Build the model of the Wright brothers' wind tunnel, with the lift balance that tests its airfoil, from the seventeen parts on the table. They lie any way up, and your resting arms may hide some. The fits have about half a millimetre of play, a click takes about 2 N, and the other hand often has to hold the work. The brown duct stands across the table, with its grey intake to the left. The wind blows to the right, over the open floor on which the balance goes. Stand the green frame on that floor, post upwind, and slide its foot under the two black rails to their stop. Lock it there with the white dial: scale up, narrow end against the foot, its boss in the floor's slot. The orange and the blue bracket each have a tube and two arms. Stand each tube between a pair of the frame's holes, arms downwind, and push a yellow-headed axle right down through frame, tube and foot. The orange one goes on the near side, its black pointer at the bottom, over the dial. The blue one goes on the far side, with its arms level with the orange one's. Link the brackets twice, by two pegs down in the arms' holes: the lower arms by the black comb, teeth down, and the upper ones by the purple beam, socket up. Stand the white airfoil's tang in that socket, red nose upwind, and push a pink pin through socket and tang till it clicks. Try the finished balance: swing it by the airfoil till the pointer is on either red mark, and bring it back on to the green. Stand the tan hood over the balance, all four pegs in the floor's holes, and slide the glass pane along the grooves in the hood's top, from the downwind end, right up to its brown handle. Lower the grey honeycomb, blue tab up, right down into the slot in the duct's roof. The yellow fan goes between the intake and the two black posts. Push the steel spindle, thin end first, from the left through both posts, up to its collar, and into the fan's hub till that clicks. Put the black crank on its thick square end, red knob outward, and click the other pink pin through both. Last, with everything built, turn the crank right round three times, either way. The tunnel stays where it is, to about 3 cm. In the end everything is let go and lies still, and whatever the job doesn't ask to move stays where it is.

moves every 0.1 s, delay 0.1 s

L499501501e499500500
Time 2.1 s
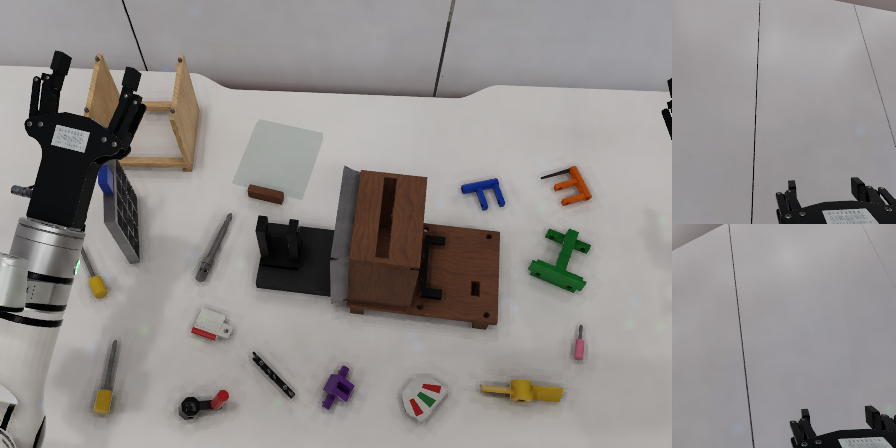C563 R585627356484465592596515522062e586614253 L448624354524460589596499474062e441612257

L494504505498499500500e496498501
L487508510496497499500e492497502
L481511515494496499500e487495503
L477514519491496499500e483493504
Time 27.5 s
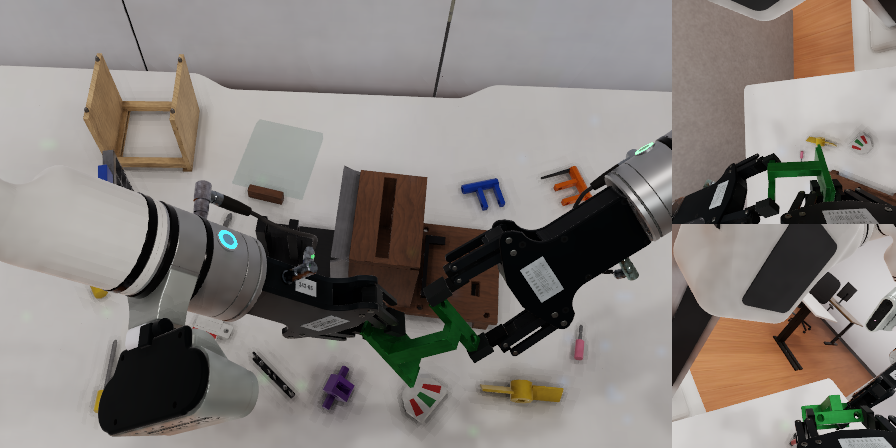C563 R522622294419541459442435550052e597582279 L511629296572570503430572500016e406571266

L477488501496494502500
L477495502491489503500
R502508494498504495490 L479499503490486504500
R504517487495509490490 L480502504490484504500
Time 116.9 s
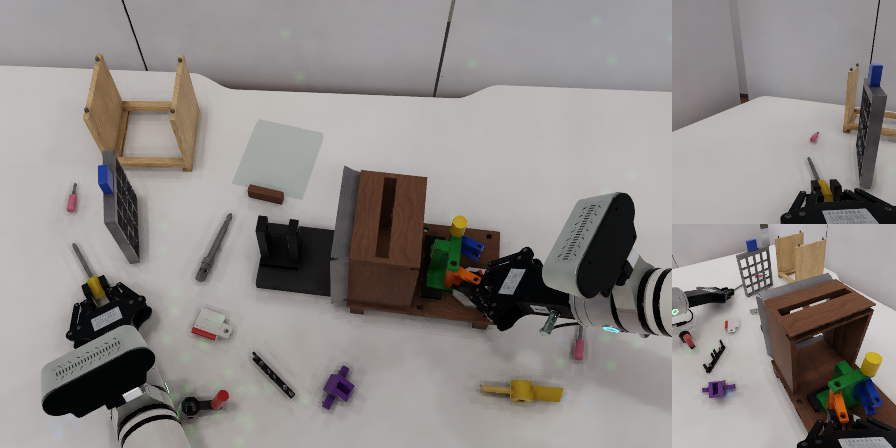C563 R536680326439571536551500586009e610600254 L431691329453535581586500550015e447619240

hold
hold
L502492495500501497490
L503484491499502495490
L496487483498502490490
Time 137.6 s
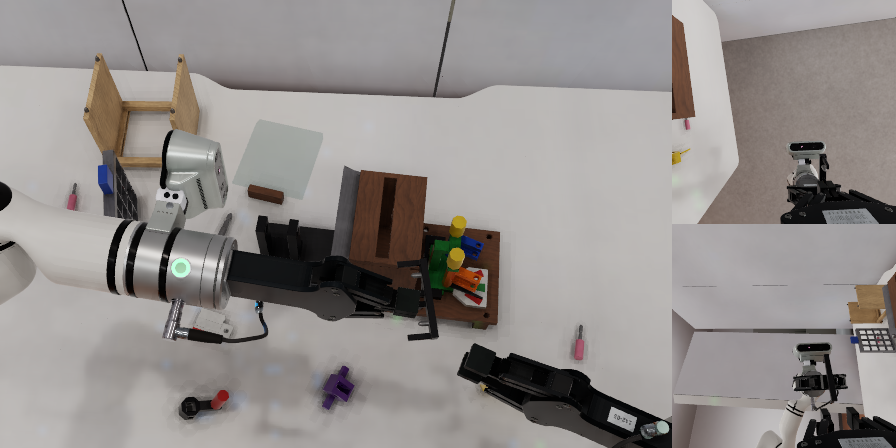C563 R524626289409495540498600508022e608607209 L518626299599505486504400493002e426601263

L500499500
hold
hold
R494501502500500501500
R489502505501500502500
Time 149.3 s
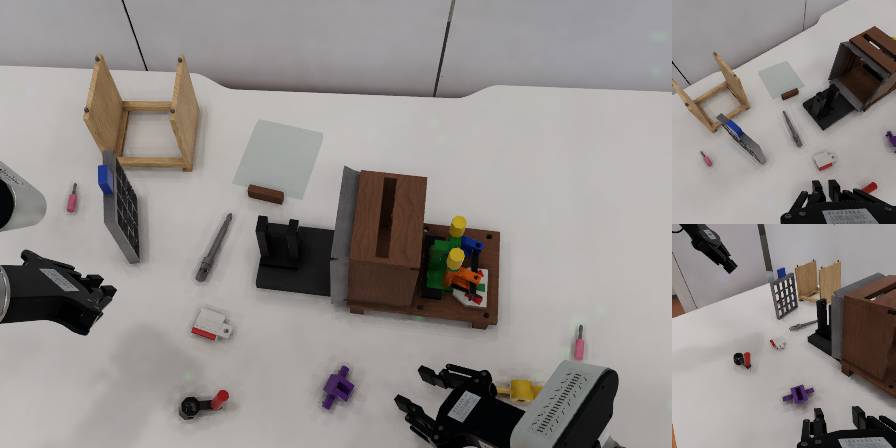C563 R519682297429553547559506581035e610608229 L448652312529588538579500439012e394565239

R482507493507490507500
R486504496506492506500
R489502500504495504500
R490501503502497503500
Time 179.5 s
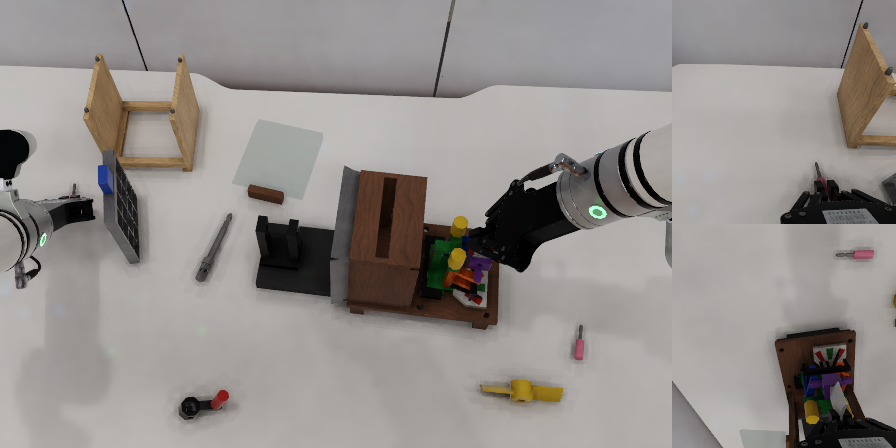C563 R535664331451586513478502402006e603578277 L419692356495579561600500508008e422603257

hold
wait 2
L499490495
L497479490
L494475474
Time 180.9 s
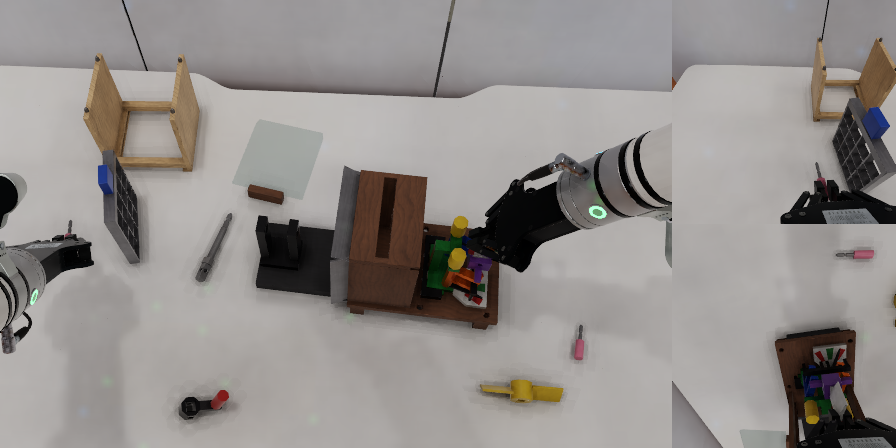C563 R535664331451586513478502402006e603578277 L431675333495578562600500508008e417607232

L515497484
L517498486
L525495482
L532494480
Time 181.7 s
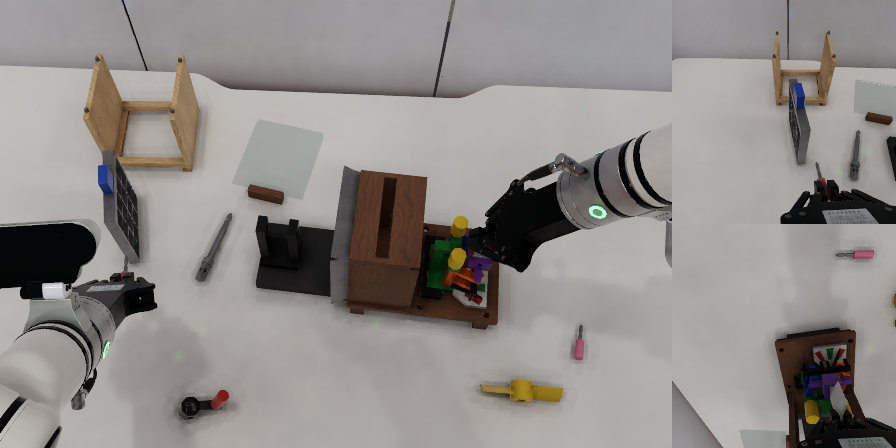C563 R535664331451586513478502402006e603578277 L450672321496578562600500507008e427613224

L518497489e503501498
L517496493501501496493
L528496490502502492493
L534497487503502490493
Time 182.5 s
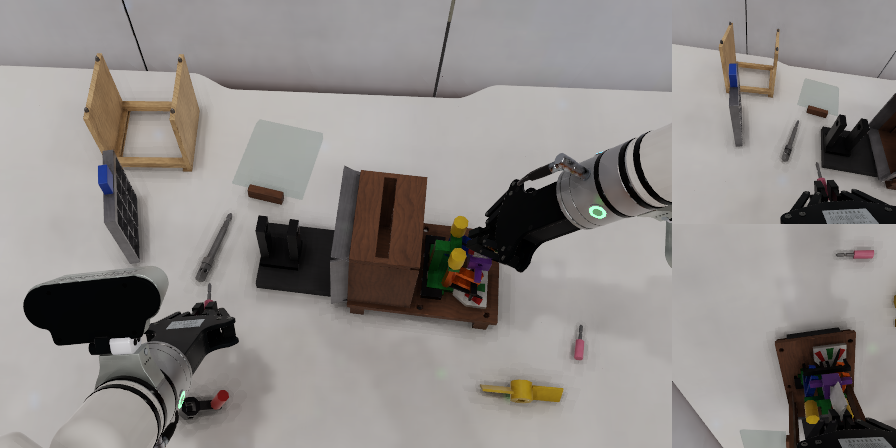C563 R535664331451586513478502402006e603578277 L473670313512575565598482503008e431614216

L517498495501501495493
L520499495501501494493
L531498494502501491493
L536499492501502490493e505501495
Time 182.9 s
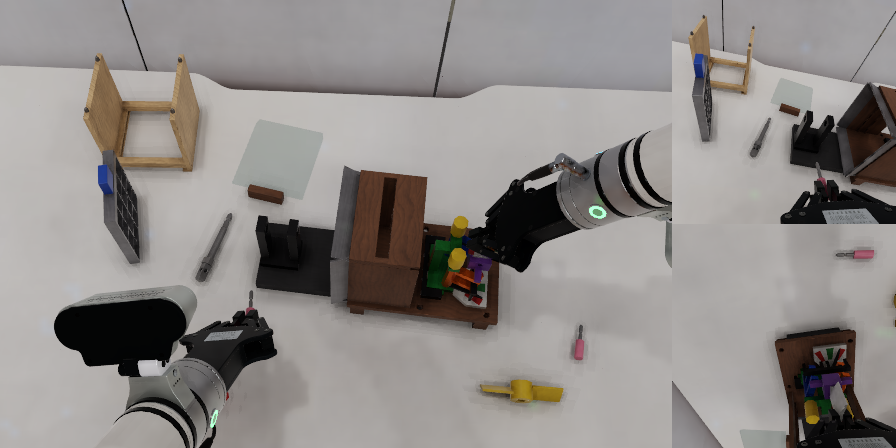C563 R535664331451586513478502402006e603578277 L484669311522571567596471499008e432614214

L520499496501501494493e498500502
L520499498502501495493
L528500497502502493493
L536499496501502490493
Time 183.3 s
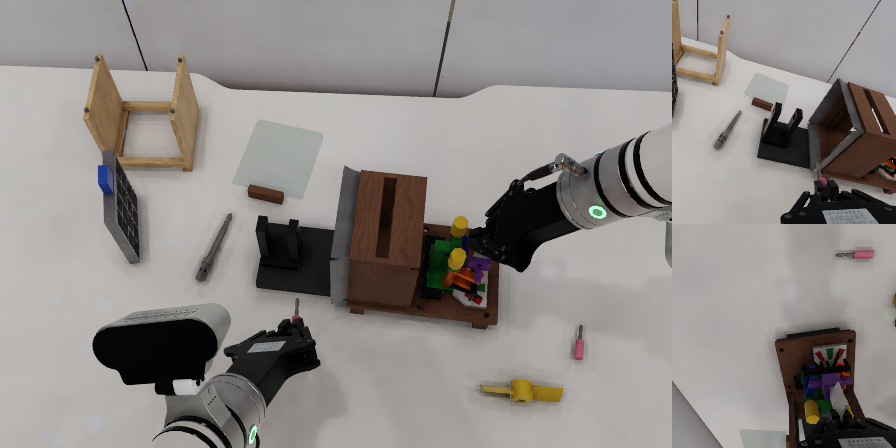C563 R535664331451586513478502402006e603578277 L495669309531567568592462496008e434615213

L521499499500501494493e502502504
L523499500500501494493e501502508
L530499501502503493493
L537498501502503491493
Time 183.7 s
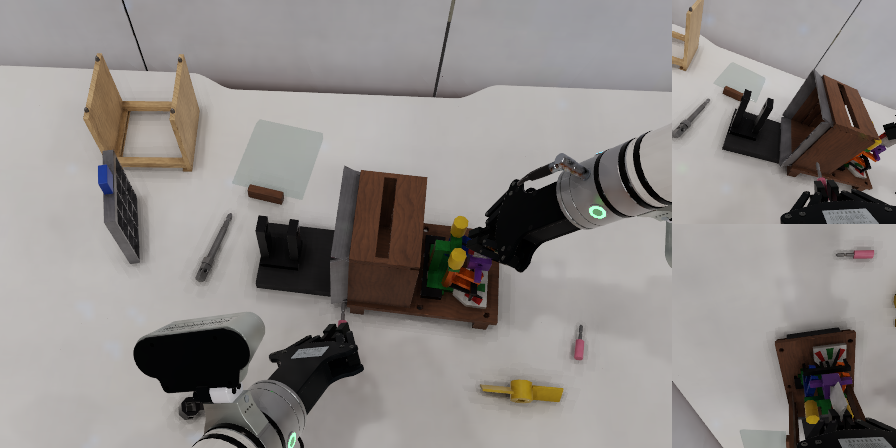C563 R535664331451586513478502402006e603578277 L506669309539563567588452493008e437616214

L524498501501501494493
L525498503501502493493
L531500506501503491493e505505516
L537499507501503490493e509506518
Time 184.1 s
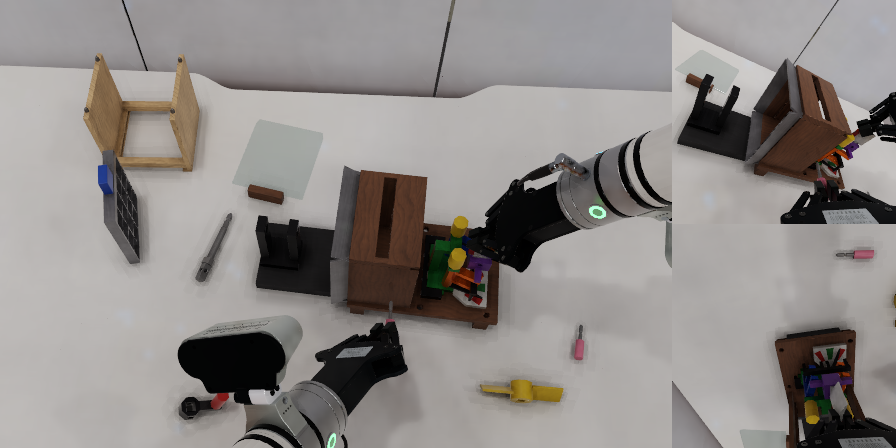C563 R535664331451586513478502402006e603578277 L517670310548557567581443491008e440617217

L524497505502502495493
L522497506501502495493
L524500507500502493493e506503516
L524499507500502493493
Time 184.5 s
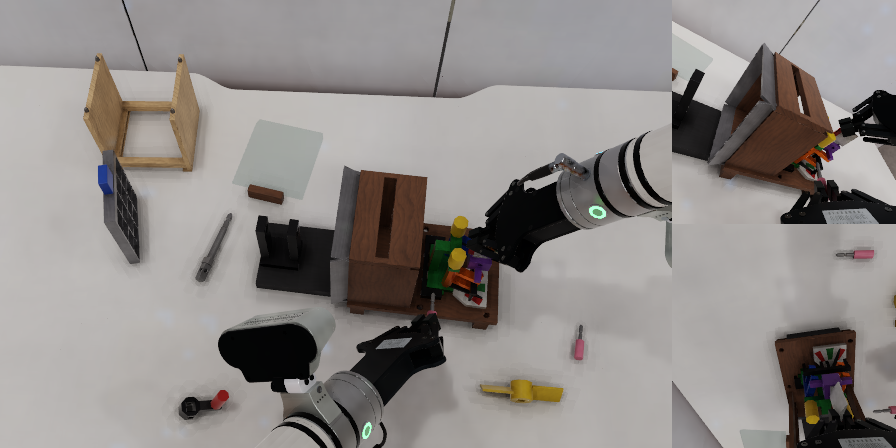C563 R535664331451586513478502402006e603578277 L527671313554552566576436489008e443619222

L521498507502503495493
L516498506501502496493
L512498505500501497493
L510497507
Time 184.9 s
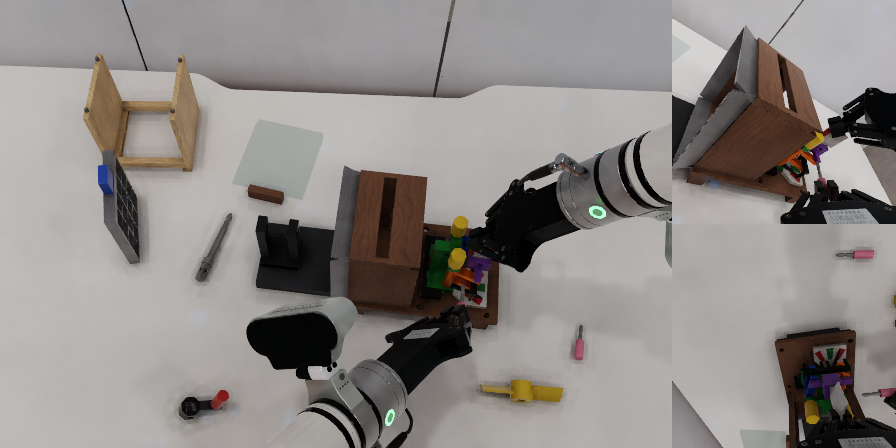C563 R535664331451586513478502402006e603578277 L533671315559548565572432485008e445620227

L508498506500500498493
L507498505500501497493
L506499505e500500510
L506499506
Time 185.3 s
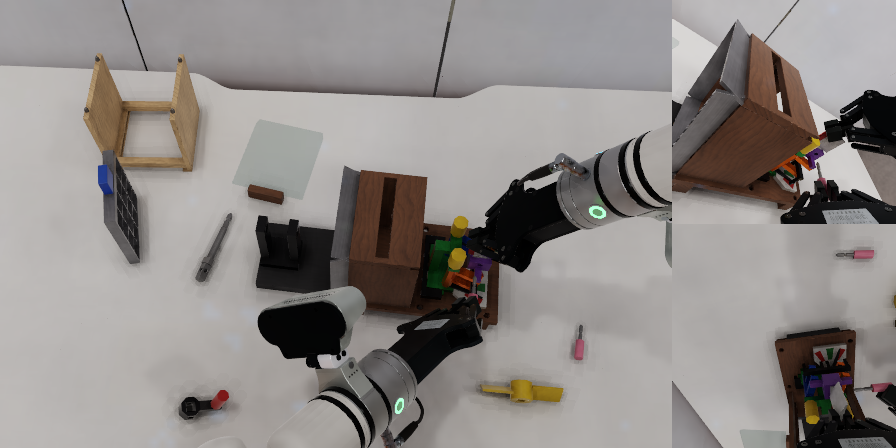C563 R535664331451586513478502402006e603578277 L536670317561547564570430485008e446620230

L505499505501501499493
L504499503
L502499501
hold
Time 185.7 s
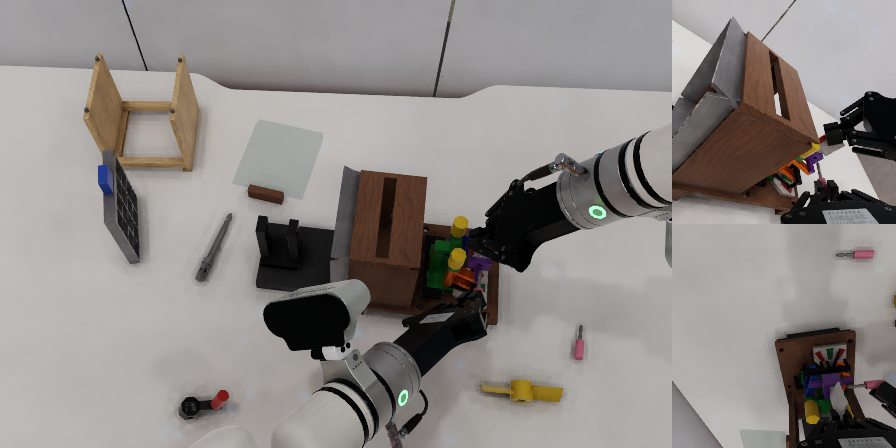C563 R535664331451586513478502402006e603578277 L537671318561546564569430484008e446620232

L501498501
L501498501
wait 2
L501499500498498500493
L501499500497497501493
L500500502
L499502504
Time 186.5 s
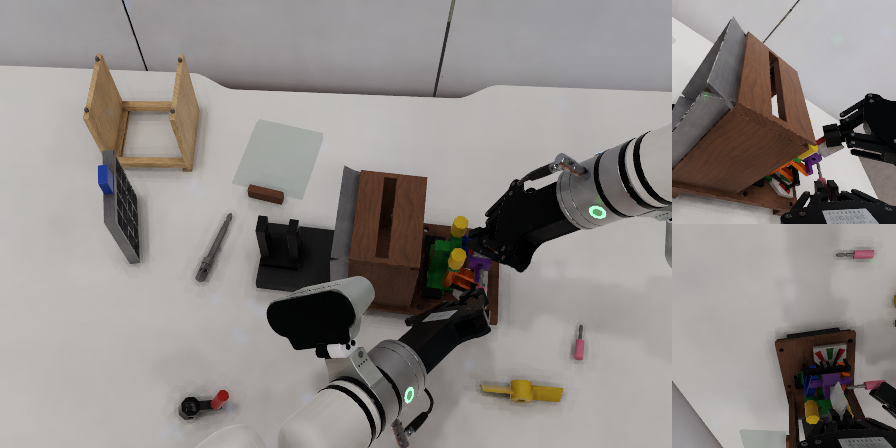C563 R535664331451586513478502402006e603578277 L537670319560548564570429487008e447620232

L500501505
L501501504e496499511
L500501504e496498512
L498501506
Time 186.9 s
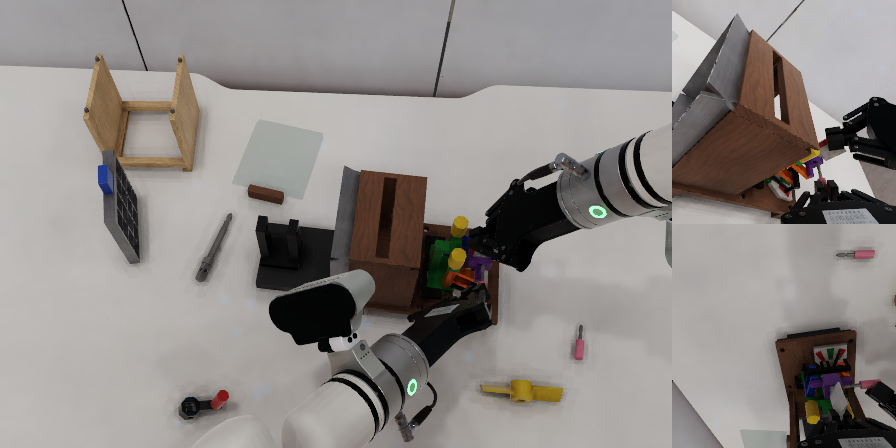C563 R536664331451586513478502402006e603578277 L538670320560548564569429488008e447620235

L498500505
R499500497 L497500504
R499500497 L497500503
R499500497 L497500503
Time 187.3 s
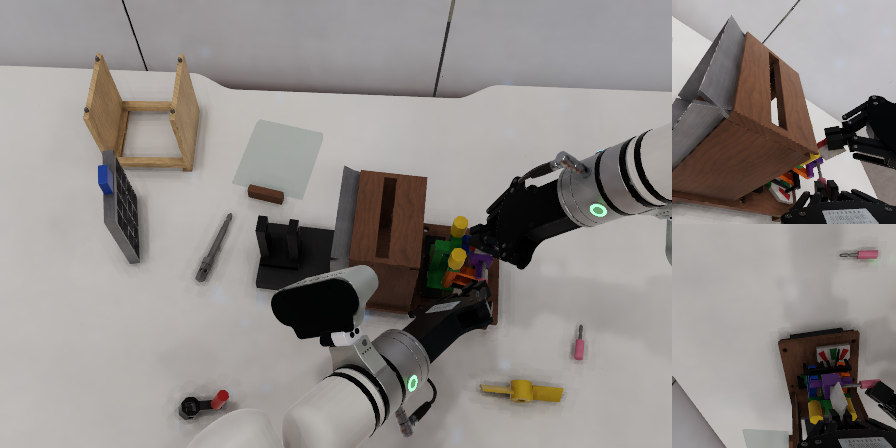C563 R536664332451586514478503402006e603578277 L538670321560548564570429488007e447620236

R499500496 L497500503
R499500496 L497500502
R499500497 L500500500
R499500497
R499500497
R498500497
R498500497
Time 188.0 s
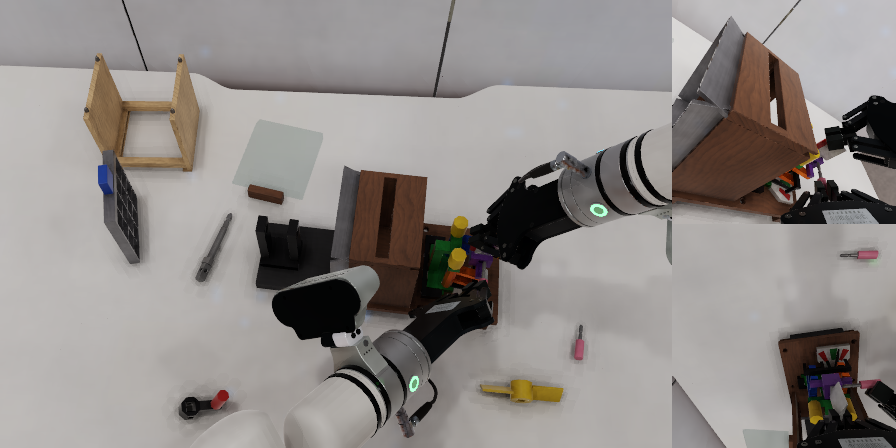C563 R536664332451586514478503402006e603578277 L538670321560548564570430488007e447620235

R499500497 L499500498
R499500497 L498500495
R499500497 L499501495
L500501497e496499503
L501501498e496499505
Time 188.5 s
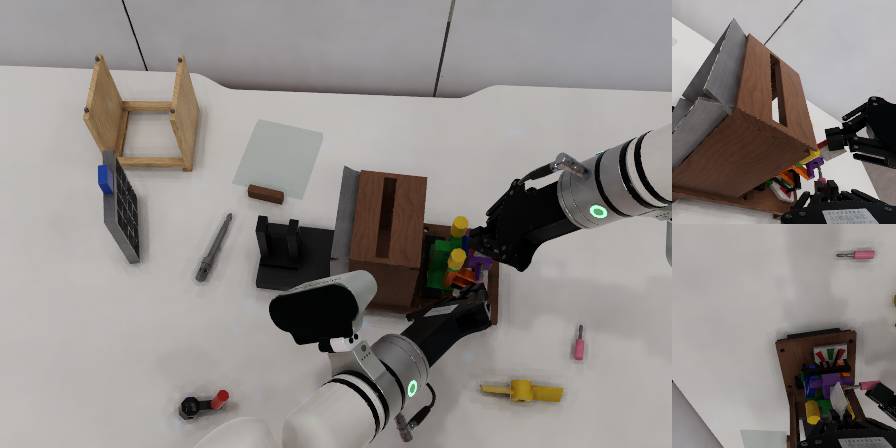C563 R536664331451586513478502402006e603578277 L538670319559548565569429489007e447620235

hold
hold
hold
L498502498499501500493
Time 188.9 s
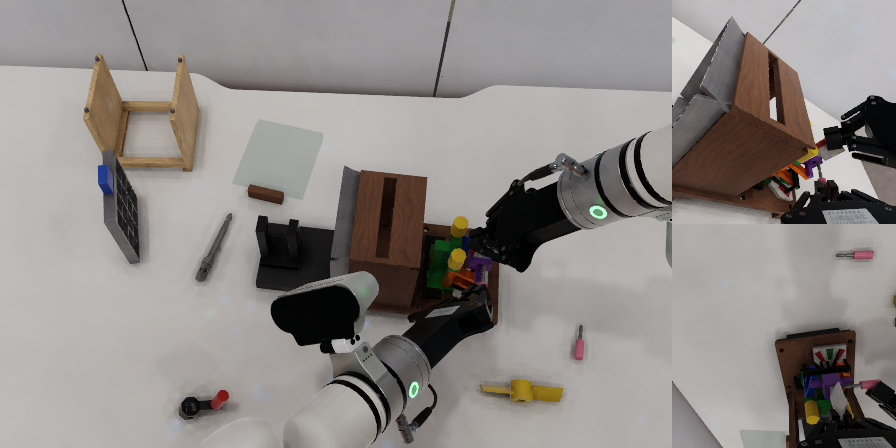C563 R536664331451586512478502402006e603578277 L538670320559548565570430488007e446620235

L496503496
L496502497
L498501497
hold
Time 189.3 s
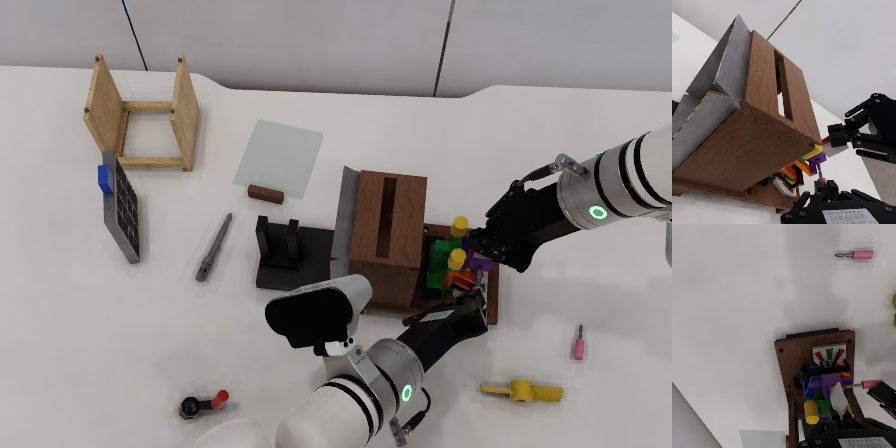C563 R536664331451586512478502402006e603578277 L537671319560549564570430488007e444619235

hold
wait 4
L501499500499499500493
L501498500
L502499502
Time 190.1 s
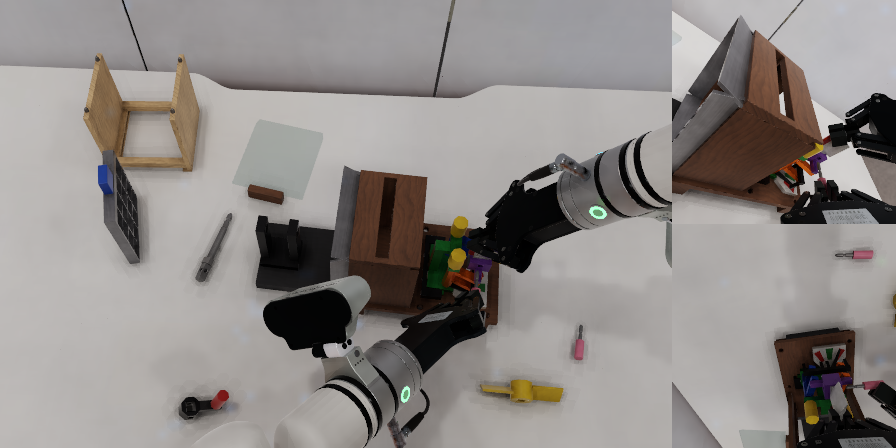C563 R536664331451586512478502402006e603578277 L536671318559549564570430489007e444619236

L503499504
L502499505
L502499505e498498512
L501501505e497498513
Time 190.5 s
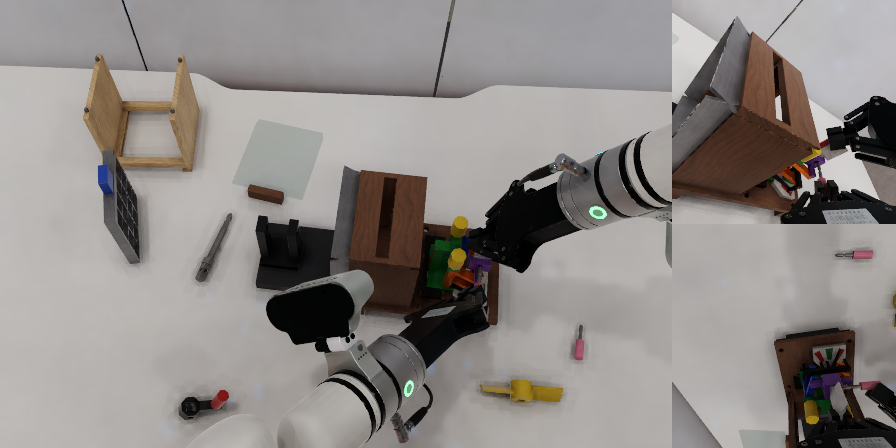C563 R536664331451586512478502402006e603578277 L538671320560549564569428490007e444619237

L500500507
L500499504
hold
hold
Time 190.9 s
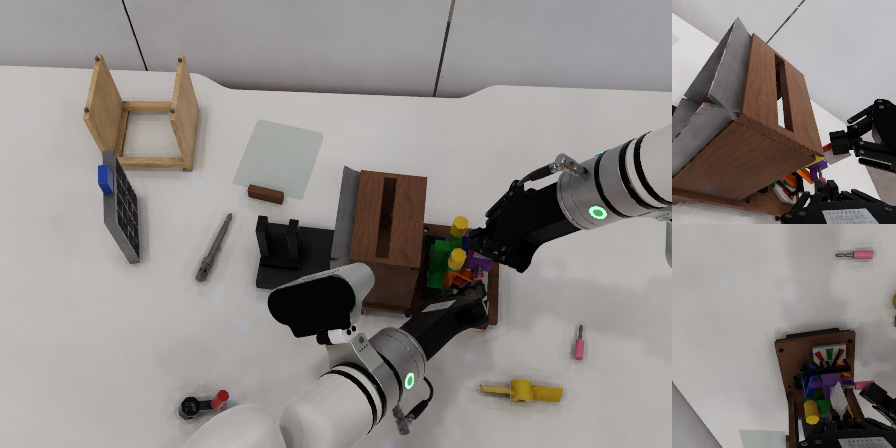C563 R536664331451586512478502402006e603578277 L537671321559549564570429489007e444618240

hold
L500499503
L500499506
L500499507
R501500499 L500499507
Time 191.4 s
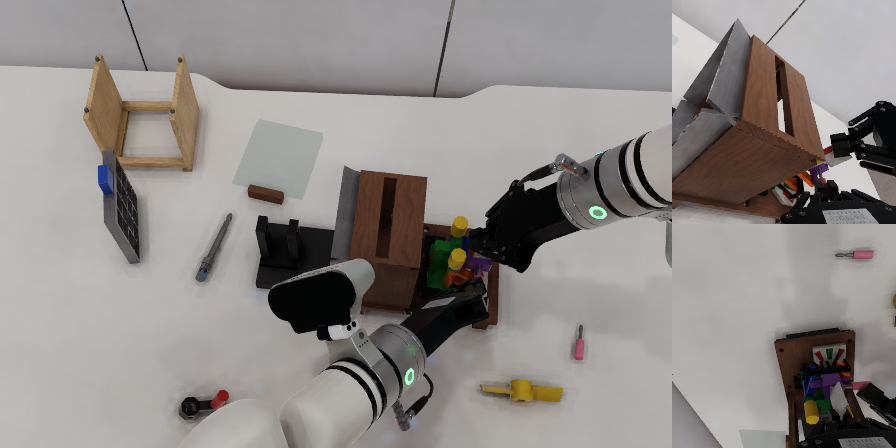C563 R536664331451586513478502402006e604578277 L537671322560549564570429489007e444618242

R500500498 L500499507
L500499507
R501501499 L500499507e498496512
R501501499 L501499507e498496513
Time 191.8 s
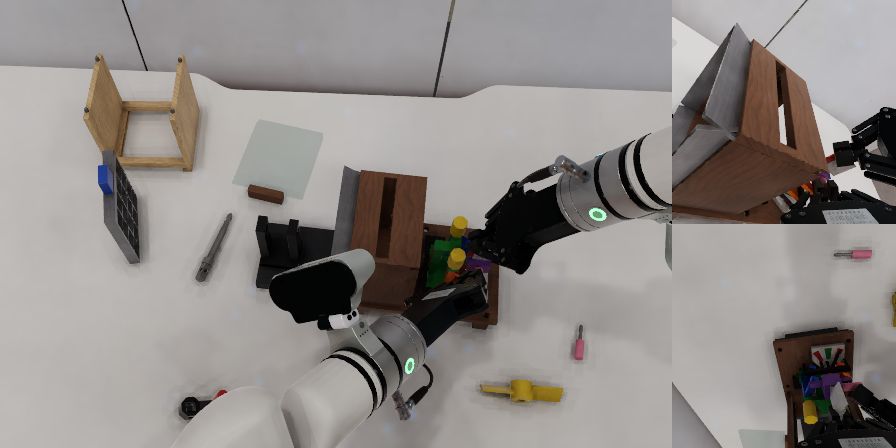C563 R535664330451586513478502402006e604578277 L538671324560549563569428491007e444618244

L500499506
R500500497 L499499504
R499500497 L499499503
R499501497 L498500502
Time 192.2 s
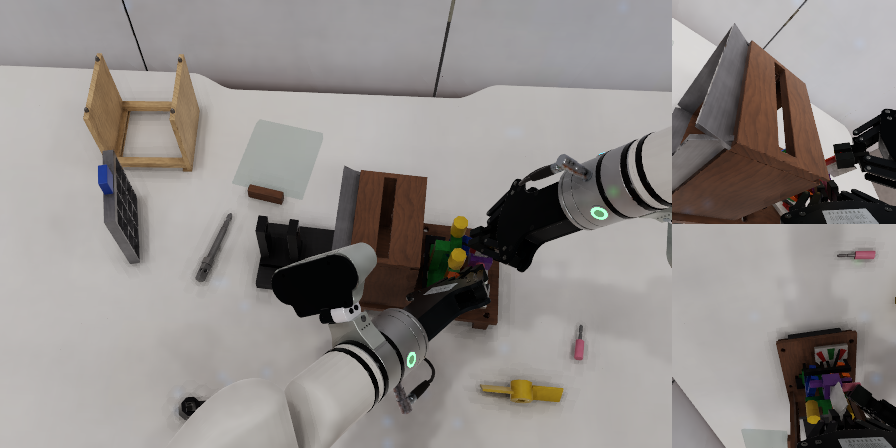C563 R536664331451586514478503403006e604578277 L538671325560549563570429489007e443617247

R499501496 L498500502
R499501496 L498500502
R499501496 L498500502
R499501496 L499500502
R500500499 L499500501500500500514
R501499501500500500495 L500500500499500500509
L494496490499500500505
L488493479
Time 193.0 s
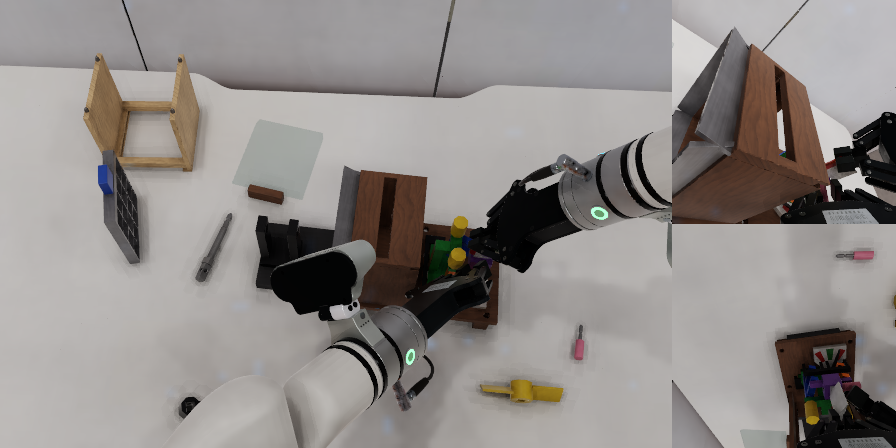C563 R536664331451586513478502402006e604578277 L538669324560549563569429489016e441616246

R501499502 L479489480500499503500
R501499502 L473485484501498506500
L475485486501498506500
L472487493500498507505e479490505
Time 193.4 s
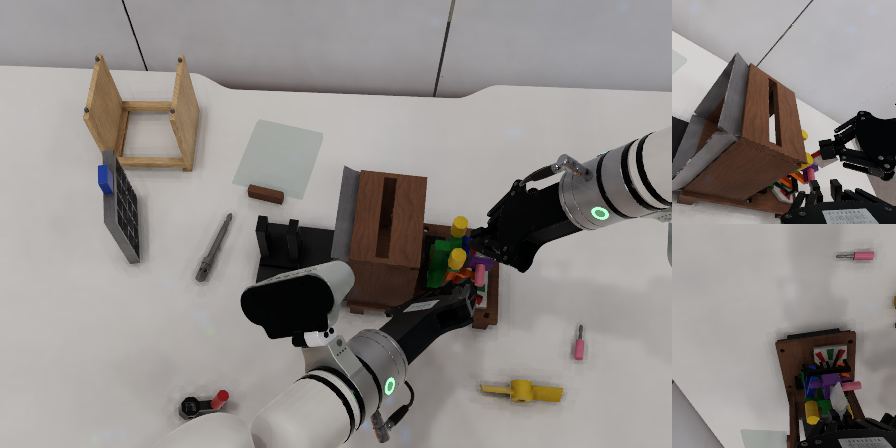C563 R536664331451586513478503402006e604578277 L529662317556551565574433488016e433615243

L469486498500498507505e478488509
L468485500501498507500
R500499502 L468489503501498507500
R500499503 L467491508501499508500
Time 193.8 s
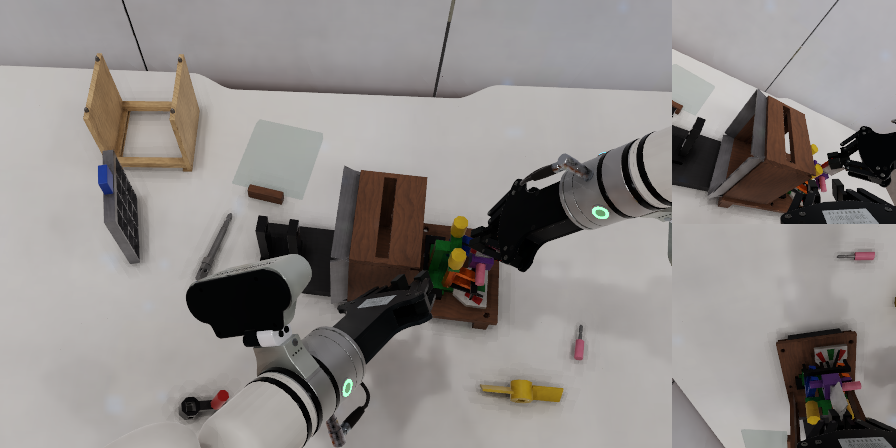C563 R536664331451586514478503402006e604578277 L517656317549555567580441490020e425610245

R500498503 L467490510501499508500
R499499502 L481494505500499504500
R499499503 L481497507500499505500
R499499503 L475495512500499506500
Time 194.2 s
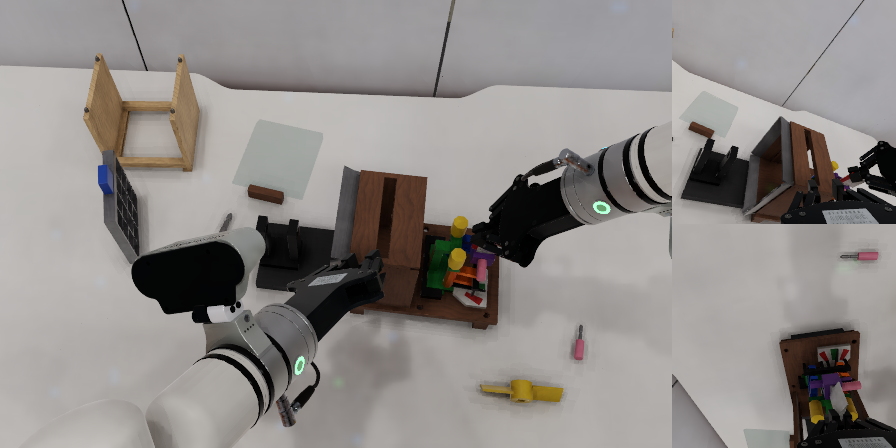C563 R536664332451586514478503403006e603578277 L506652321543559569585448492020e419604249

R499499504 L469493516501499507500
R499500504 L469496516500500508500
R499500504 L470498518500499508500
R498499504 L471497519501499508500e489482509
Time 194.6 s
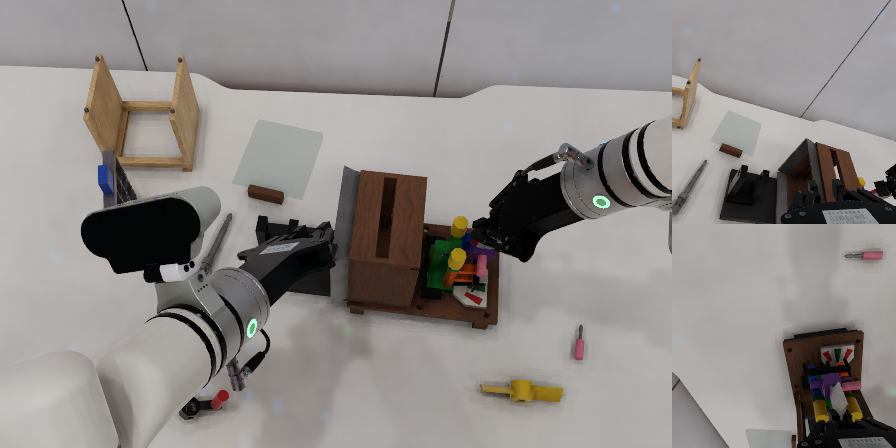C563 R537664334451586513478503402006e602578278 L493649328536562570590456493020e413597253

R498499503 L482500510500500505500
R498499504 L482502512499499504500
R498499504 L478502518500499506500
R498499505 L472500523501499508500
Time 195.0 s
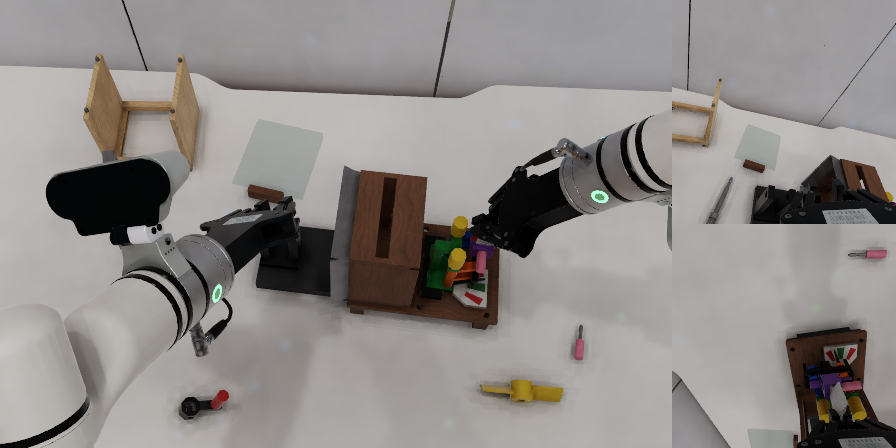C563 R536664335451586513478503402006e601578278 L484649335529564571593464494020e410591257

R498499503 L475501522500499507500
R498499502 L474502525500499507500
R498499501 L475503525500499507500
R498499501 L476504526500499507500
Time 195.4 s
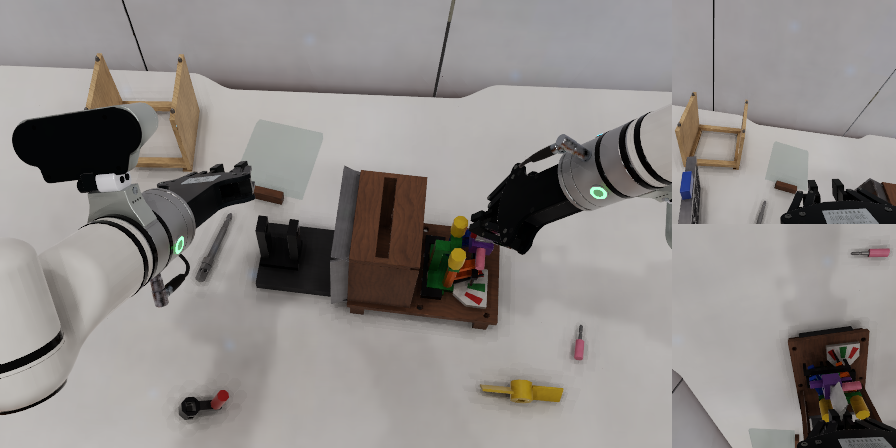C563 R536664335451586513478503402006e601578279 L472649345521566572596474496020e409584262

R498499501 L478506526500499507500
R498499501 L479507525499499507500
L482509526499499507500
L484510529500499507500
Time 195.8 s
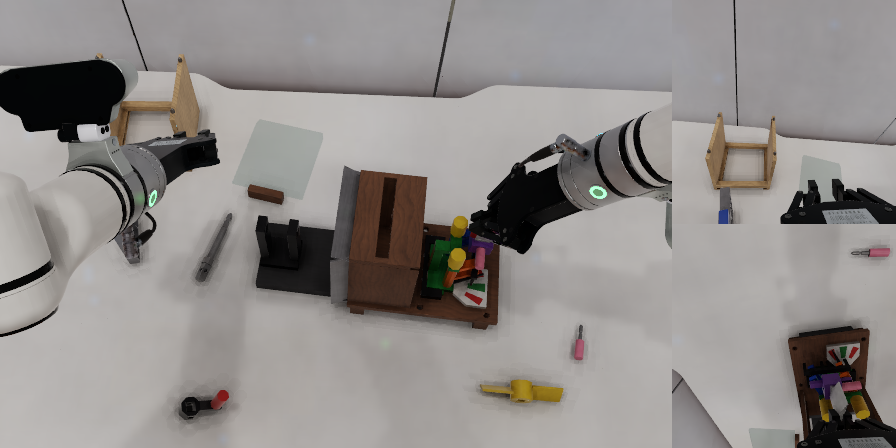C563 R536664336451586513478503402006e601578279 L462652356512569572599485498020e410580267

L486511527499499506500
L491512524499500506500
L494512521499500505500
L498512516499500503500
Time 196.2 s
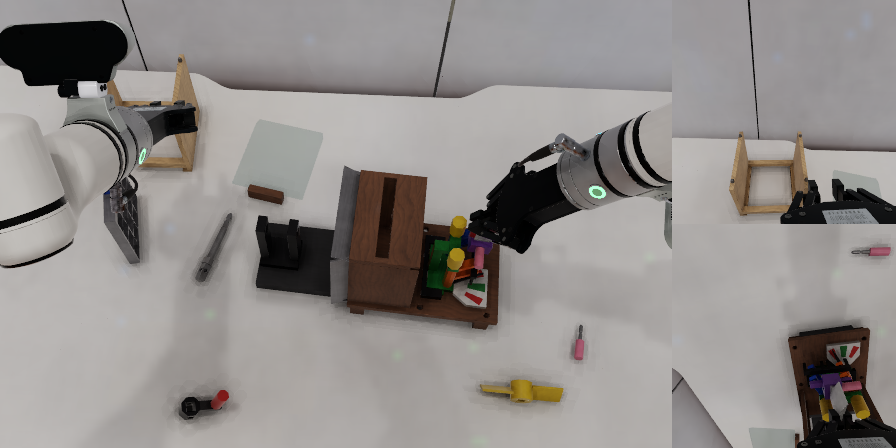C563 R536664336451586513478503402006e600578279 L455656367504570571600494500020e415578273

L498510513499500503500
L500508508
L502507507
L501508506499500501500
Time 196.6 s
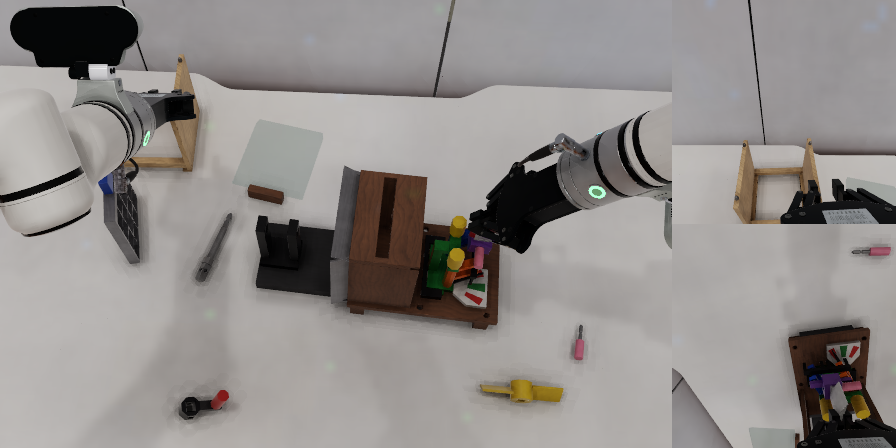C563 R536664336451586513478503402006e600578279 L454659372502570571600497500020e419579276

L501508504
L503507503e506507501
L502507503500500501500e506507500
L501509501
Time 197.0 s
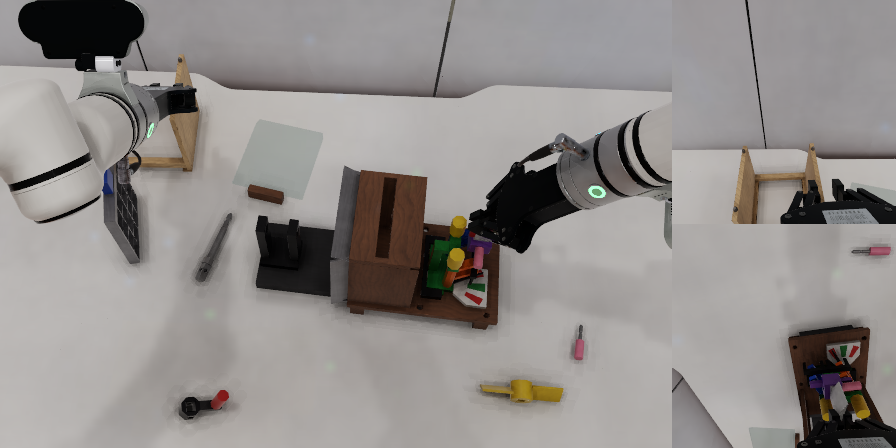C563 R536664336451586513478503402006e600578279 L454661375501570571600498500020e422580278

L501508502
L502505501
L502504499
L502503498
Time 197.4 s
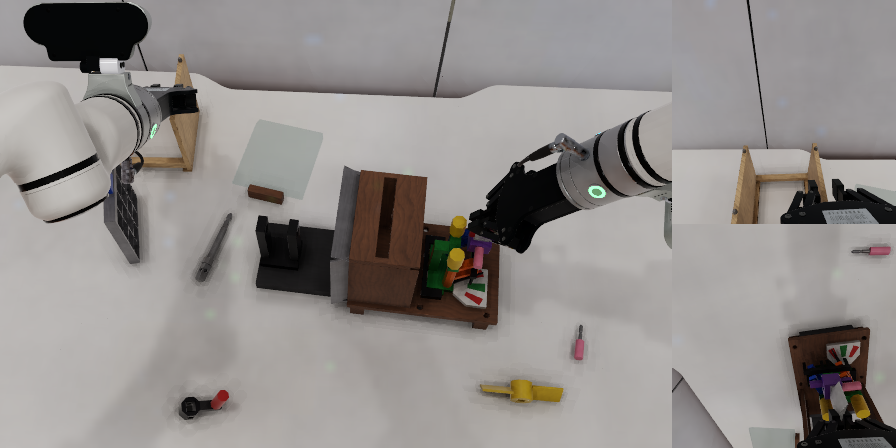C563 R536664336451586513478503402006e600578279 L453662376500570571600499501020e423581278

L501503498
L501503498
L501503498
L501502499
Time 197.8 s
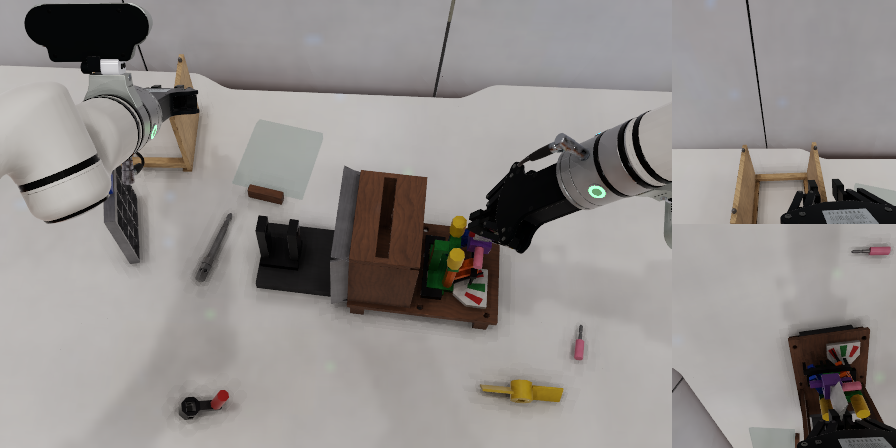C563 R536664336451586513478503402006e600578279 L454662375500570571600499500020e423581278

hold
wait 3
R502501497
R504501494
R504502492
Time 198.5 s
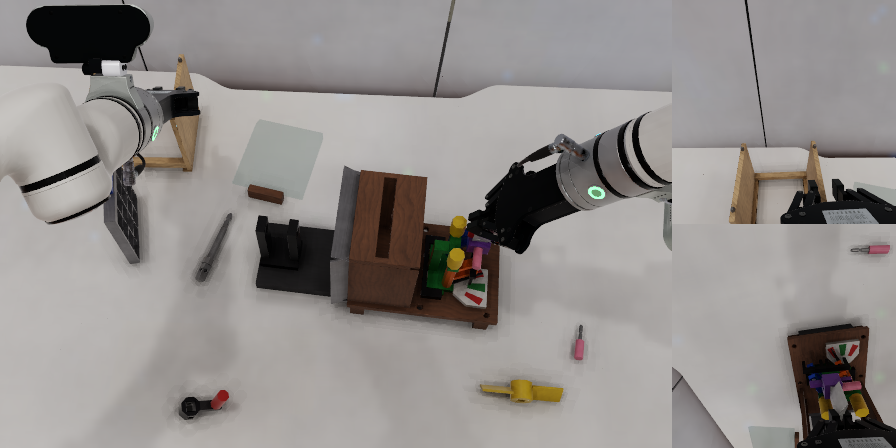C563 R536664335451586514478503403006e601578278 L454663375501571571600499500020e423581278

R503502492
R502502492
R502502493
R501502493
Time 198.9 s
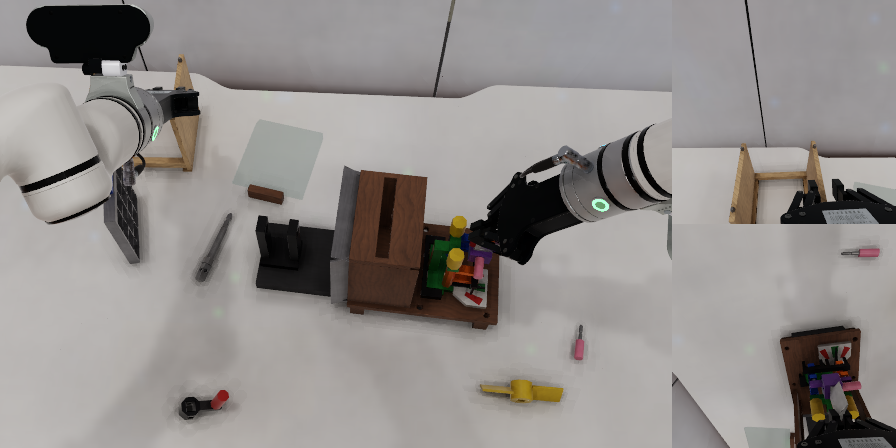C563 R536664332451586514478503403006e604578277 L454663375501571571600499500020e423581278

R499501492
R500501495
R502502498
R503502499
